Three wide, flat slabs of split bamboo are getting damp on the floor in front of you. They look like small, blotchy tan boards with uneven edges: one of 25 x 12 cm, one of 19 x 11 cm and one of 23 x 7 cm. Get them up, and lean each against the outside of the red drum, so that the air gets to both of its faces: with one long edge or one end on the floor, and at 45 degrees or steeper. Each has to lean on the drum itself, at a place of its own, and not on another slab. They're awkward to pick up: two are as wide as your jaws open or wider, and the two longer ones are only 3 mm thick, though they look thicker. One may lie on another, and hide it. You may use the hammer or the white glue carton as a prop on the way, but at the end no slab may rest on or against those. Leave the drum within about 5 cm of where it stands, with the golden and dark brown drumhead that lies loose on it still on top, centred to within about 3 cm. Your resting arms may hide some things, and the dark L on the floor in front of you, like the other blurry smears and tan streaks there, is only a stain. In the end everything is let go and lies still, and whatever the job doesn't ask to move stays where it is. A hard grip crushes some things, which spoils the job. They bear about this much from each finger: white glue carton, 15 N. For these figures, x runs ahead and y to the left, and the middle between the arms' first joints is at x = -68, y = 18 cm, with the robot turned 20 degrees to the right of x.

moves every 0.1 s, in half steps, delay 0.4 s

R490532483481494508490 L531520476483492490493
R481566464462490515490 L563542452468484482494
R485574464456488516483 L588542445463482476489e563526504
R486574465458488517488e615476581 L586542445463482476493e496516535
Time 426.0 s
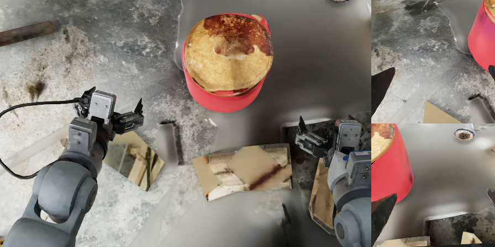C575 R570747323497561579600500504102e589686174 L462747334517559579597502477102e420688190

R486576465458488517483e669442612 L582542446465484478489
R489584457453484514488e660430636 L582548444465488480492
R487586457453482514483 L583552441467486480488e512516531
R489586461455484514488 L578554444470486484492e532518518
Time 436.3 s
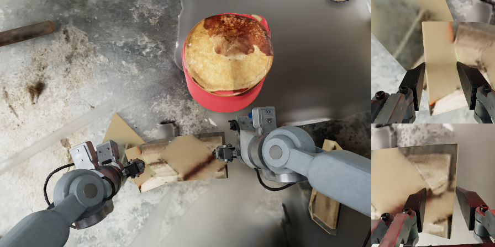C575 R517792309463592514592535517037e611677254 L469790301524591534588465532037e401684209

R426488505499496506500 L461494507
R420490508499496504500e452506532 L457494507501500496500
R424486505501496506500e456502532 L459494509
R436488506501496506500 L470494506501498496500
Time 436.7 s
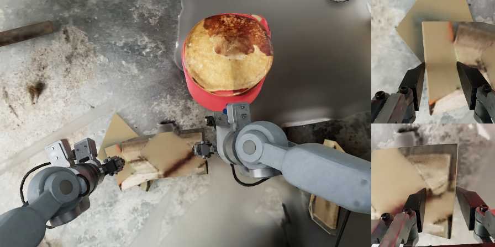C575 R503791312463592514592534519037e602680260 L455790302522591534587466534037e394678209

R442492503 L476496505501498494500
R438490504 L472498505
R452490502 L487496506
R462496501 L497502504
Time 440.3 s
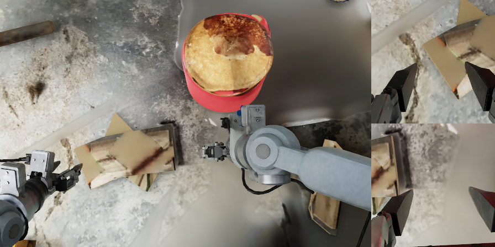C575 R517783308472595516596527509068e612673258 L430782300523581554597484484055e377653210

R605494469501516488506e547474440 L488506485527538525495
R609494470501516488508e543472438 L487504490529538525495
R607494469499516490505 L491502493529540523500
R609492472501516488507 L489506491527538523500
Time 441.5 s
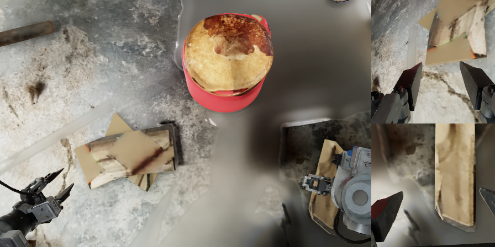C575 R580783289502598519597503477090e637654232 L428783292546557569541555427043e377655212

R501496510 L487502496529538523500
R501496510 L489502495529538525494
R501496508 L489504495529538525494
R503496506 L493504495529540523494
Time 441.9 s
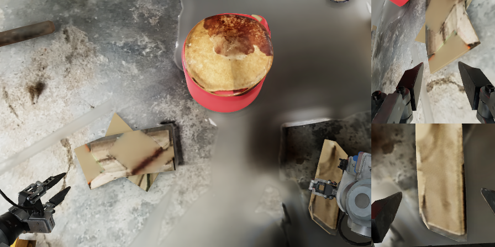C575 R585790287503598518597501476092e636657230 L428783290557551565510574434041e378658214

R502498504 L492506497529538523500
L505526509525530519500
L520546518518524514500
L516532516509514507500
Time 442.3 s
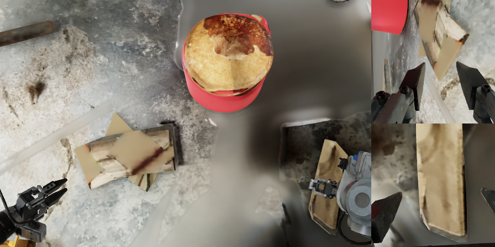C575 R585790288503598518597501476092e636657230 L427784288567548557479585452036e379661217

L497510512
L491500505
hold
hold
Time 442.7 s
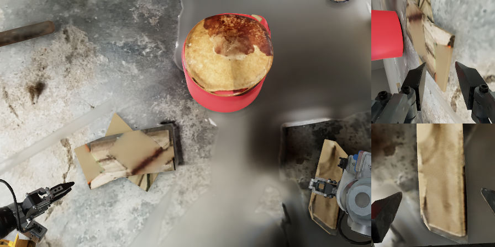C575 R585790288503598519597502476092e636657230 L430790289572548550461588471034e382666221

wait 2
L509512507
L520524514502502498500
L528532519
L523534521500502500500
L519524520
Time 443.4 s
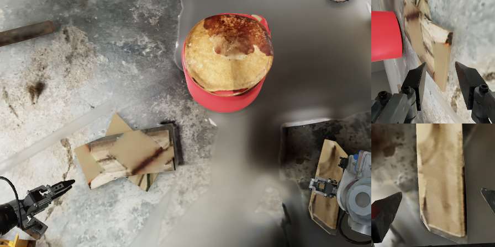C575 R585790288503598519597502475092e636656230 L430790290572549549460587472034e383667222

L521514520
L522508513
L524504511
L524500513
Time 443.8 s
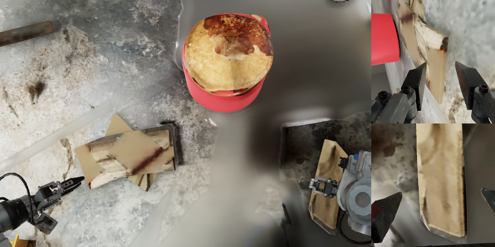C575 R585790288503598519597502475092e636656230 L434796293574548548460588474034e388674225

L526498515
L515504508500502498482
L504510500500502498482
L496512497500500500471
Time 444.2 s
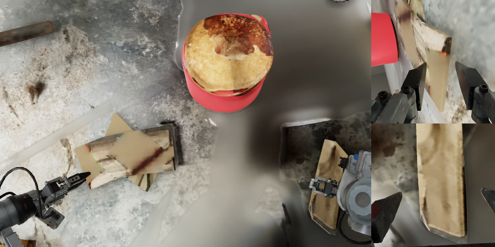C575 R585790288503598519597502475092e636656230 L438798296573548548460588473034e390676227

L496510497500500500480
L500506498500500500490
L500506498500500502490
L500504498498500502490
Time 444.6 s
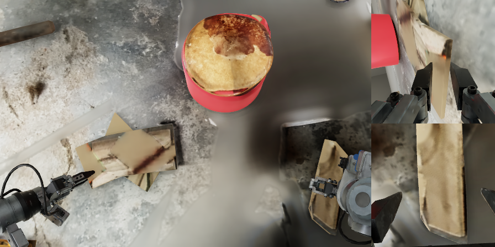C575 R585790288503598519597502475092e636656230 L440799297574548547460588474015e391677228

L500504498
L500504498
L500504498
L500504498
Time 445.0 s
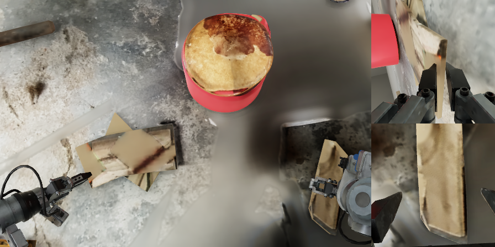C575 R585790288503598519597502475092e636656230 L440799297574547548461588475010e391678228

L500504498
L502486498500498498490
L504468500
L508442501503500496490
L513424504505502493491
L515414504505502493493
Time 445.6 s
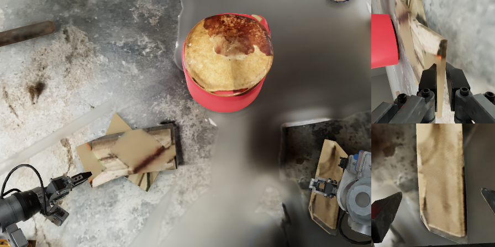C575 R585790288503598519597502475092e636656230 L440799297574547548460588474010e390677228

L517410508505500491494
L514424533503492490495
L511442557501484490500
L503462586501474490500
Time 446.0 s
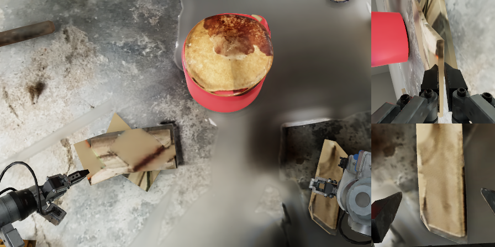C575 R585790288503598519597502475092e636656230 L440788298575545549462589475006e384670226

L497474603501468490500
L496482613499466488498
L497480619499466488498
L501482621501466488498e532544502
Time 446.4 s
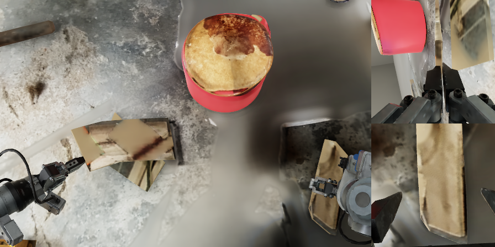C575 R585790288503598519597502475092e636656230 L441776306572541556470591472002e380663225

L504484618501466488498e538550501
L520486616498464486498
L528488613496464486498
L559488600496470482498
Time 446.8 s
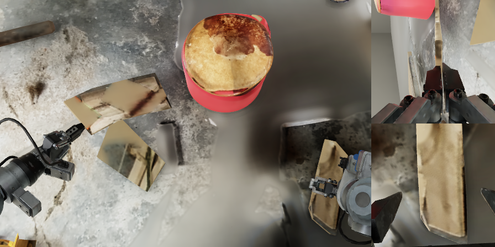C575 R585790288503598519597502475092e636656230 L439775327559539571483592464002e383668226

L577490587496472480498
L589492570495476478498
L594494557493478477498
L582496542493480475498
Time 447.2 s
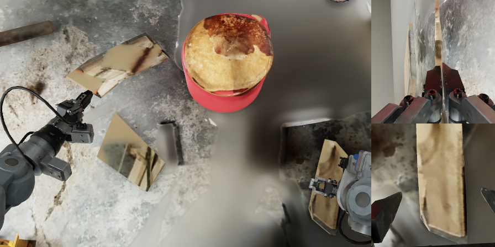C575 R585790288503598519597502475092e636656230 L442775345545538581499591458002e391678227

L571494534492482471498
L551498522490484469498
L540498515488484469498
L533496510488484469498
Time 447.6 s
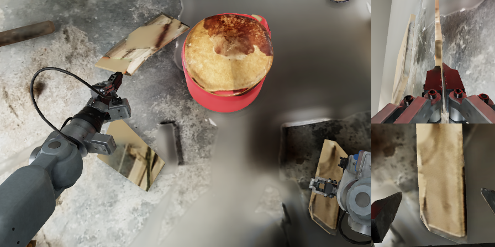C575 R585790288503598519597502475092e636656230 L461777359534538586522586453002e406690230

L533496508490484467498
L531496506490486467498
L529502503488486467498
L526504501490486469498
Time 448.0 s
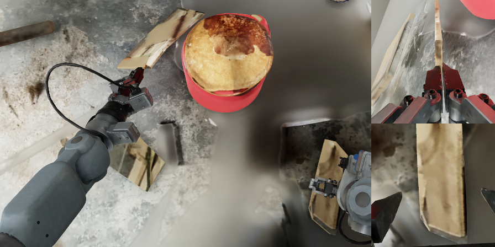C575 R585790288503598519597502475092e636656230 L472778362533539586545574450002e415695230

L528506499490486469498
L528510495491488473498
L523510493491488477498
L516508496494492483498
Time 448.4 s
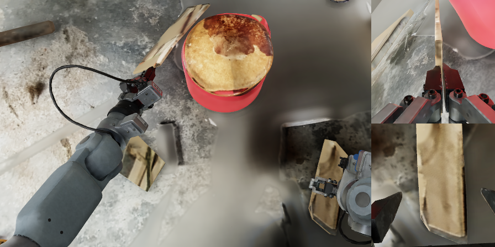C575 R585790288503598519597502475092e636656230 L479778363533539586566556450003e422698229

L510504497497494490498
hold
Le493498505
Le491498505
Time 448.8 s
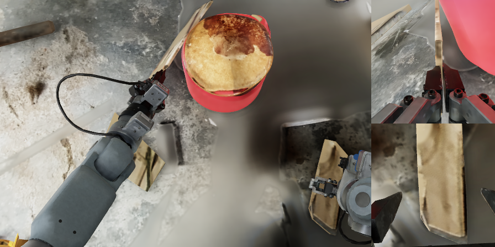C575 R585790288503598519597502475092e636656230 L484780361533539586578541452003e428700228

hold
hold
hold
L498500500500500500518
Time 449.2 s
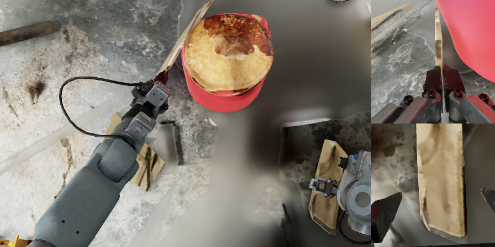C575 R585790288503598519597502475092e636656230 L486781361533538586581536453003e429701228

L498500500500500500518
L495496493500500500529
L492492485500500500519
L485484462500500498512
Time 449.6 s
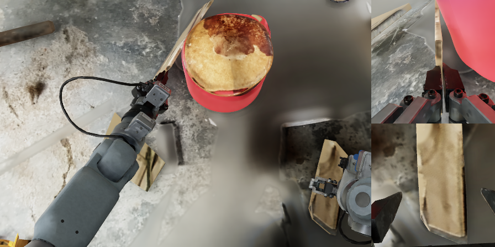C575 R585790288503598519597502475092e636656230 L486781361533538586581536453003e428700228

L479476444
L476482432487484494507
L481486430474470487506
L499484440470464482511e514494436
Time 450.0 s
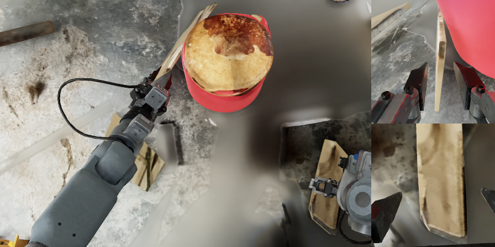C575 R585790288503598519597502475092e636656230 L485780358533539586580536453031e427700225

L500488450468462482508e524498451
L501490458470464484512
L503490457470464482509
L496494454468462484512
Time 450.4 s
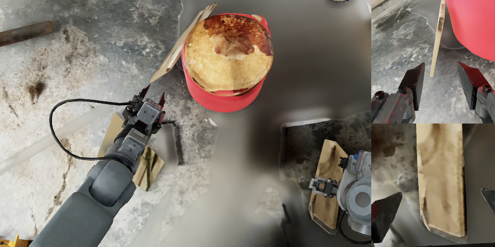C575 R585790288503598519597502475092e636656230 L480779345523549584588526461039e425698213

L493492457468460484508e544506482
L495494458468460482512e541506491
L495494460470464484509
L497494462470462484512
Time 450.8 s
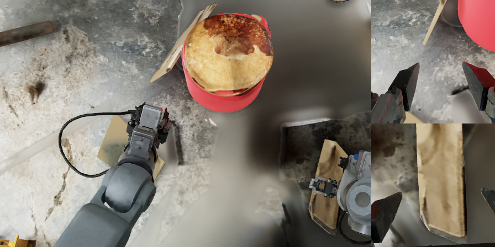C575 R585790288503598519597502475092e636656230 L479780336510565576597510478051e431698205

L491496459468460484508
L491498457468460484512e500510530
L490494465468462488508e489512540
L494494466468464488512
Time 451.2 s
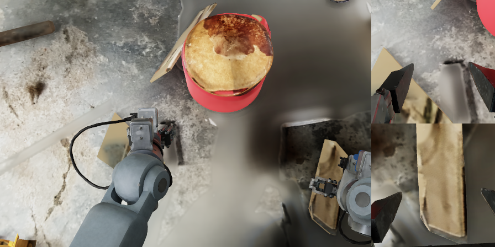C575 R585790288503598519597502475092e636656230 L478780325499583556600496509065e443699202

L496496464470464486508
L491500461468460484512e524508527
L489502459468460484509e502508534
L487504463468462486512
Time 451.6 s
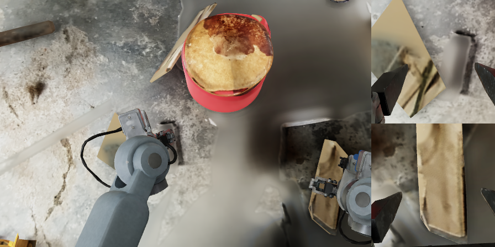C575 R585790288503598519597502475092e636656230 L477781314496595532592491538078e448701205

L489510457466462486508
L496538466472468489508e476504531
L495564472479478494505e459504531
L494548485488490499500
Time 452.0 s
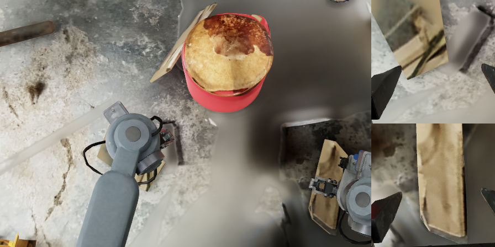C575 R585790288503598519597502475092e636656230 L477781305502600508577493563091e453703211

L501518492
hold
hold
hold
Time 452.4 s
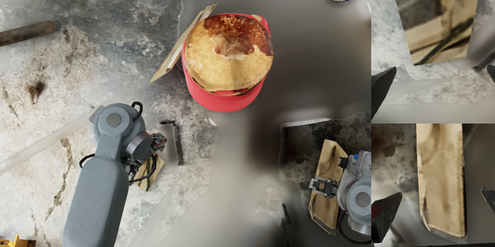C575 R585790288503598519597502475092e636656230 L476789298509599492564500577100e450703216

hold
L502520502
L502542502502500498500
L502548500e456498516
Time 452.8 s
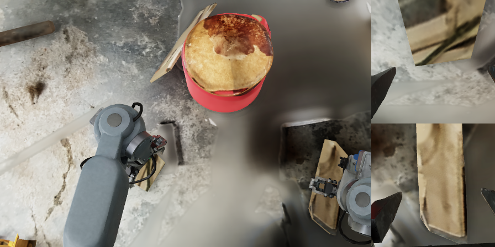C575 R585790288503598519597502475092e636656230 L476790298509599491563501578100e450703217

L498542496e444498521
L494530499
L500524498
L500522500e464496519
L498520500e453494524
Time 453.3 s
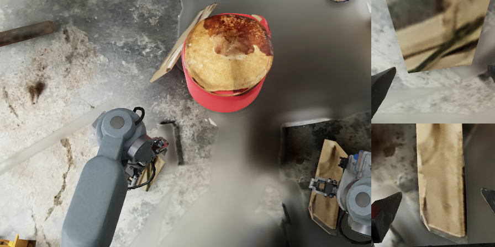C575 R585790288503598519597502475092e636656230 L477797298511599492562499578100e446703218

L494510501500504502492
L500502500500502500492
L500496502500500500471e465494514
L498496500500500500475e458492519
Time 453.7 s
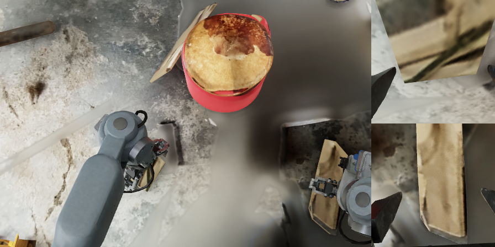C575 R585790288503598519597502475092e636656230 L477801298511599492562500578100e440703221

L494498503502504502482
L500498502502502502482
L502498504500500500482
hold
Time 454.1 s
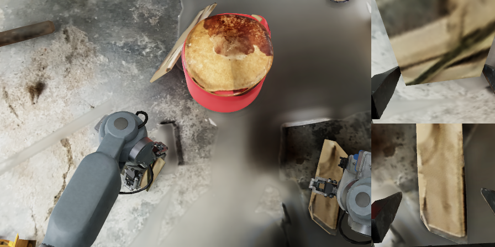C575 R585790288503598519597502475092e636656230 L477802298511599491562500578089e435702224

hold
hold
hold
L498484500502502502490
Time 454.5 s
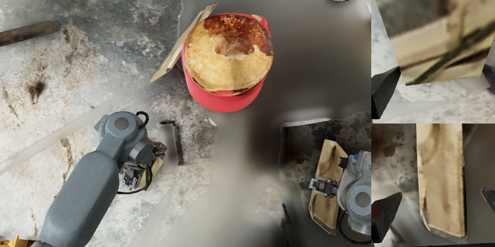C575 R585790288503598519597502475092e636656230 L476802298510599492563500577089e432701225

L498470500504504501490
L500464502512514503490
L502466500519524506490e444482491
L510476499525534507490e438478487
L512484501529540508490
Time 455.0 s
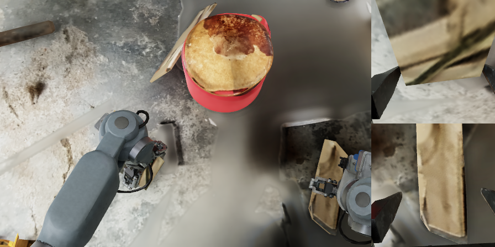C575 R585790288503598519597502475092e636656230 L476800299510599492564500577089e431701225

L515490494531540508490
L513494492531540508490
L513496492529540507490
L513496494529540507490
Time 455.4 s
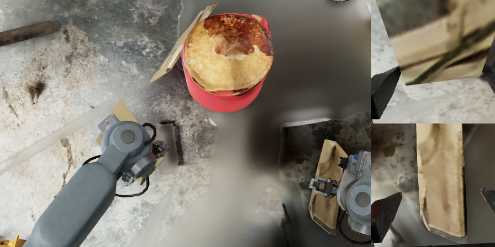C575 R585790288503598519597502475092e636656230 L476794301504600506577492564089e422698223

L512496499529538508490
L516498498529538508490
L518498502529540508490
L517500504529540508490
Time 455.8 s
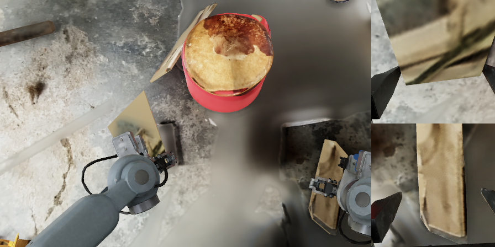C575 R585790288503598519597502475092e636656230 L478793301503596528592486537089e414694219

L517502510529538508490
L516504516529536508490
L522502528531536510490
L522504534531538510490
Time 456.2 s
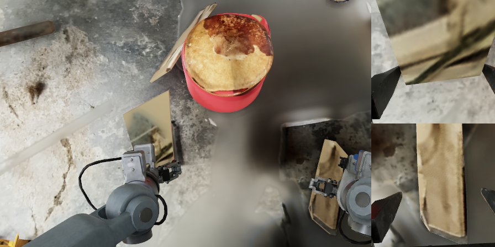C575 R585790288503598519597502475092e636656230 L481792303508587548599487507089e406690219

L529504543531538510490
L528506551531536510490e512510529
L531508557531534510490e520514530
L531512559529532508490
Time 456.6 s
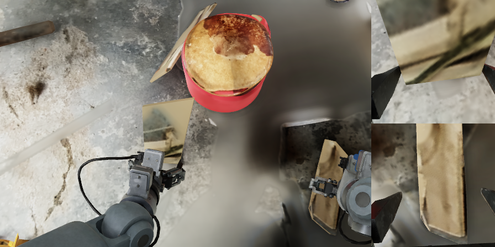C575 R585790288503598519597502475092e636656230 L484791307516577561598494482089e403688222

L527518555523524507490
L522522550517516506490
L516524534508508503490
L511526523
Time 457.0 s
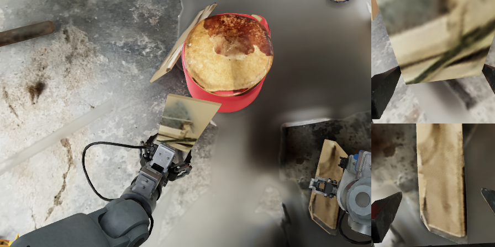C575 R585790288503598519597502475092e636656230 L493792318532561572588509454089e405690229

L504520514
L503512508
L500504502
hold
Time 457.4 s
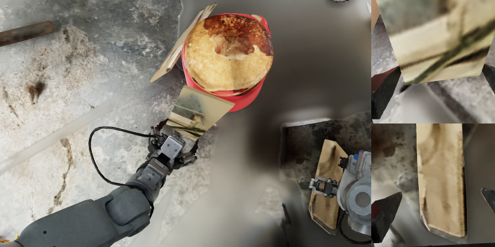C575 R585790288503598519597502475092e636656230 L497796327537555575583516447089e411693235

hold
hold
R500522502 L502498500502502500514
R502546504
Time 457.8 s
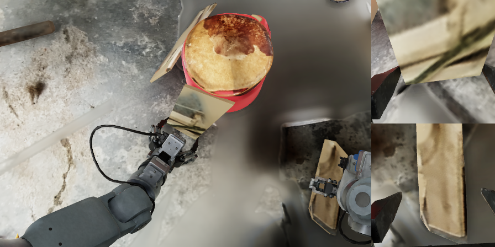C575 R585790288503598519597502475092e636657230 L497798328537555575583516447089e413694236

R504554501500498498500 L498500498500500500511
R505550495 L496500497
R503538496500500498494 L488488481
R501532496500500500494 L484478468
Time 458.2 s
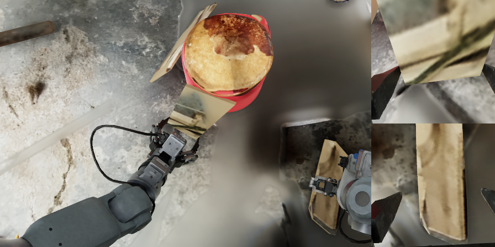C575 R585791289503598519597502476092e636657230 L498797328538555575583516446089e413694236

R499522494498500500492 L474464455
R499514494498500500495 L472452453
R498510496500500500492 L459432461
R497508494500500500494 L451416466
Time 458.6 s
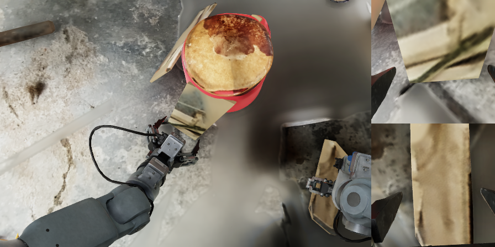C575 R586800290504598520597501476092e632662232 L497796328538554575583517446100e412693236

R497506494500500500491 L446406470
R497504494498500500494 L450406470
R497504494498500500484 L475442479
R496504497500500500486 L497478490e488486485
